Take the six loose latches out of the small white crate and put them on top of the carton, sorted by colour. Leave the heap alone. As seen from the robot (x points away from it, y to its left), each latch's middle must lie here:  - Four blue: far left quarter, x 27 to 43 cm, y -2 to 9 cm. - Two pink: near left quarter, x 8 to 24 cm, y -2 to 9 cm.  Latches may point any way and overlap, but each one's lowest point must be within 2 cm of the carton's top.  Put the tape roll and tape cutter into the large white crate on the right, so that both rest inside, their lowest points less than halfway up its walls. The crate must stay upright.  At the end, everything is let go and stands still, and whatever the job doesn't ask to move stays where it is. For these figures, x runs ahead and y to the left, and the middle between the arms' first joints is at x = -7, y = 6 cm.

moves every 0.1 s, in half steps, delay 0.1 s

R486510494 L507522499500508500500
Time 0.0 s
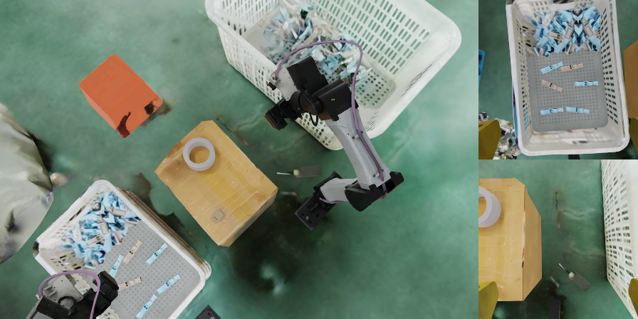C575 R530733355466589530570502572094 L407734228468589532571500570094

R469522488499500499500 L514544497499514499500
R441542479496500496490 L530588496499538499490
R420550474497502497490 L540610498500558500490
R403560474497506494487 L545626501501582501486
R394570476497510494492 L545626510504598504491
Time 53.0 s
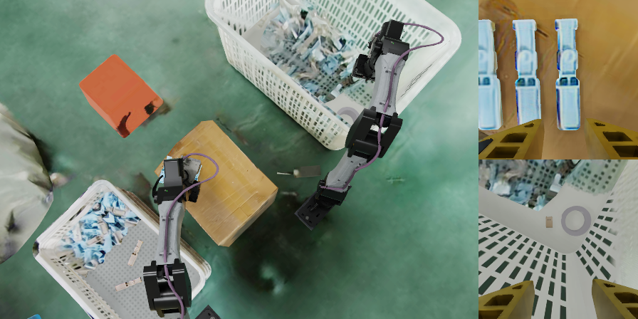C575 R604766396506597524597500475041 L456796307508594533596501473031

L374498366494522500511
L384514364494528500508
L394514366494534500511
L398508368497538500508
L400508372499540499509
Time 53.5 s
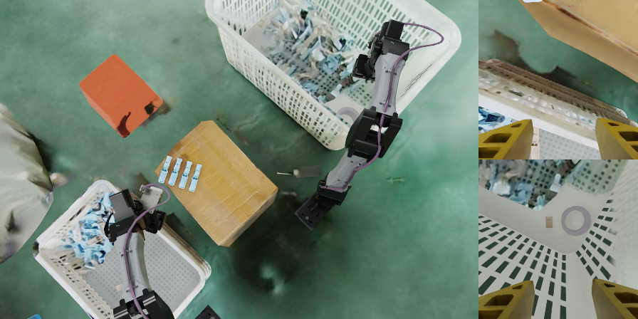C575 R604766396506597524597500475041 L428793282510595531595501468047

L403516369500542497505
L411542372499542496500
L422566375497542494500
L449614397495540491500
L469654416493536490500
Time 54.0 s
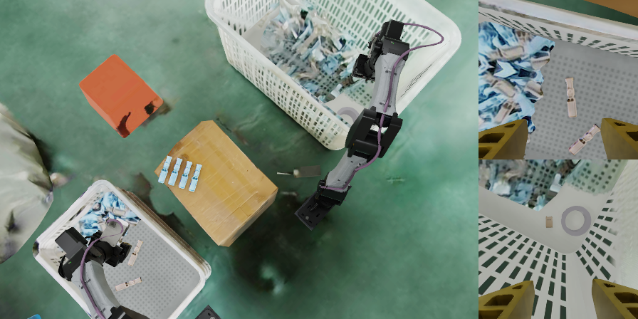C575 R604766396506597524597500475041 L402796259510594532589505455054

L496682446495530489500
L506686472499522493500
L509674492504516496500
L509662497506510500500
L511632506506506500500
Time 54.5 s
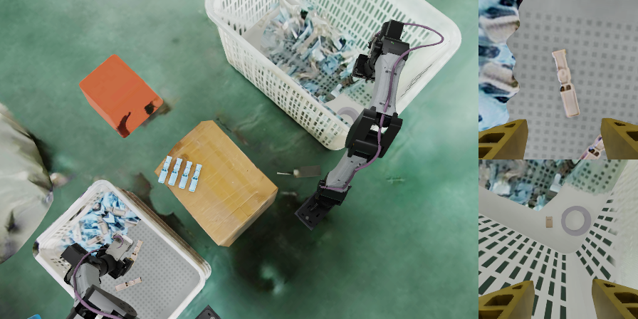C575 R604766396506597524597500475041 L399829250519595525583498445054

L514608509504504499500
L517580509
L522564509
L524548508502502496500
L523540503502500493500
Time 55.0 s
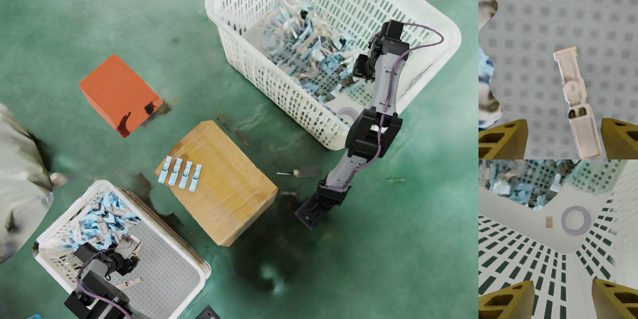C575 R604766396506597524597500475041 L398845252517595527582502443054

L521530496500500492500
L523526492499500490500
L524522491497500489500
L526520489497500489500
L527520488497500489500
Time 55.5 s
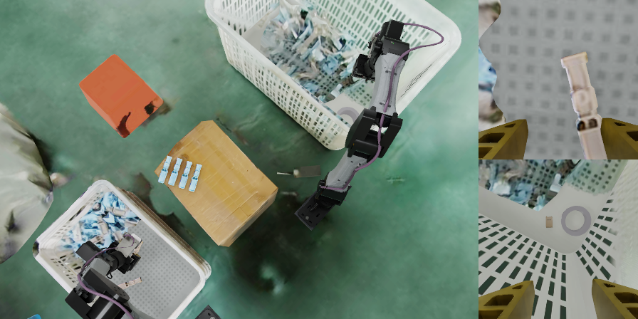C575 R604766396506597524597500475041 L398847254515595529582505443054

L529520487496500487500
L526518486496500490500
L521514488496500493500
L520514486496500493500
L519512488496500493500
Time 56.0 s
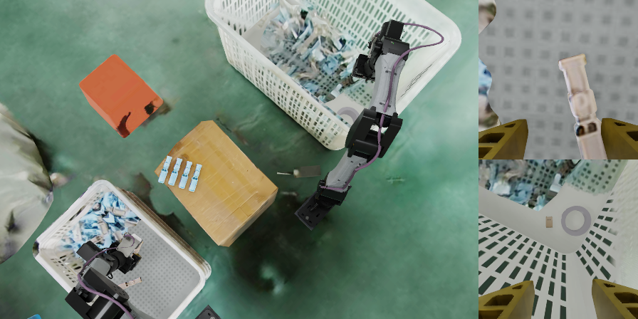C575 R604766396506597524597500475041 L399848254516594529582503443054

L519512488496500493500
L516494482496496493500
L513478476496490493500
L516474473496482493500
L510466482497476497500
L497462497501470504500
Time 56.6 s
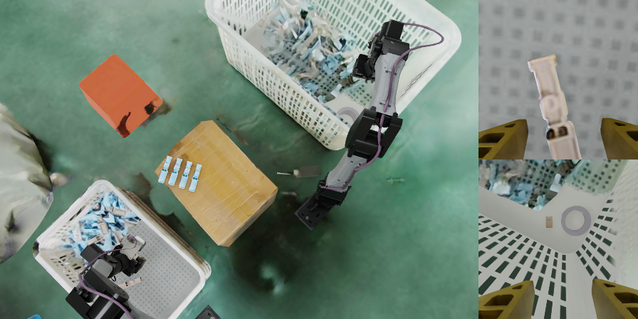C575 R604766396506597524597500475041 L404850250522594526584496446054

L484464510505468511500
L477480519507472513500
L473494523507478513500
L473498526507486513500
L478504524505492511500
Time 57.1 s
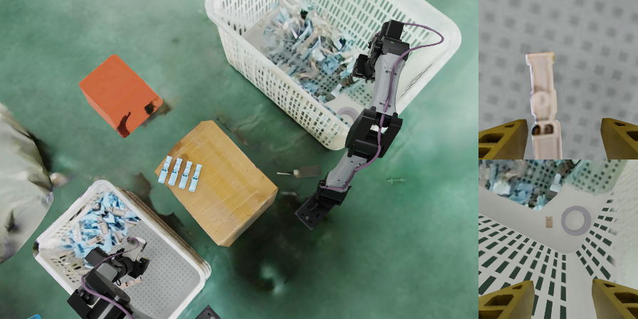C575 R604766396506597524597500475041 L406849249518594529591495460054

L486504514503496509500
L487502507501496507500
L486498505501498507500
L486498505500498506500
L487498504500498506500
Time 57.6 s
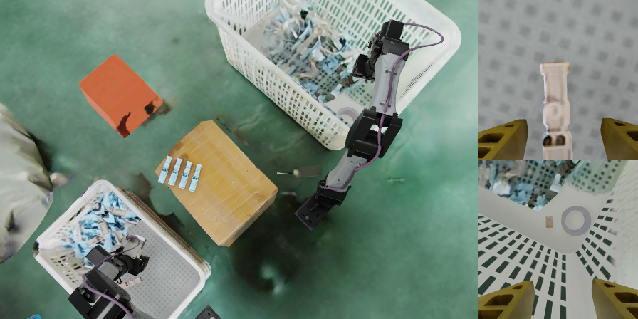C575 R604766396506597524597500475041 L405850251516594531592497462054

L487498504500498506500
L487498504500500506500
L489498503500500506500
L493498501500500506483
L499498499500500506483
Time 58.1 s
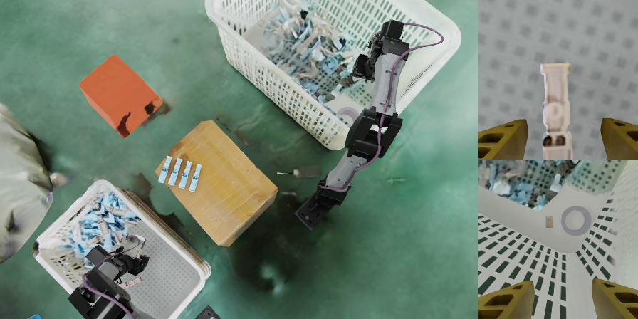C575 R604766396506597524597500475041 L405850251515594531593497462050

L500498497498500504460
L502498496498500504463
L500496494497500503480
L502496493497500503483
L502496493497500503483
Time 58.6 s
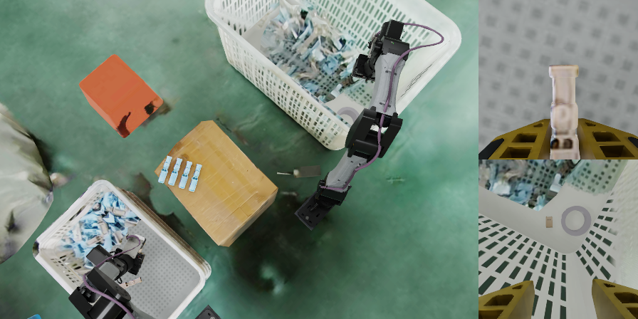C575 R604766396506597524597500475041 L404850252514594532593500462018

L502496493496500501483
L502476493
L502454493
L500406492
L496360496
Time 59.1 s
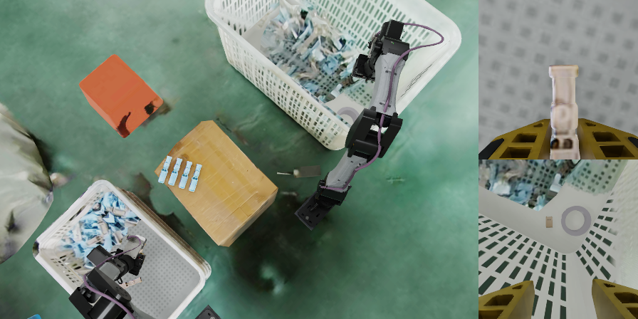C575 R604766396506597524597500475041 L406849251515594531593498462018

L487322504501500507490
L490310504
L516318502497498500490
L535326502494496497490
L567342519493494496490
